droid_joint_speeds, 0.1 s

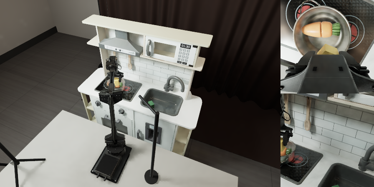R joints 25 15 -23 -1 93 6, 337 156 101, 9 2 -100, 33 -94 1, 38. Camera -436 -312 818, 68 27 -68, 37 -93 0

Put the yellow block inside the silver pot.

[0.04, 0.04, -0.06, 0.00, 0.00, 0.00, 0.46]
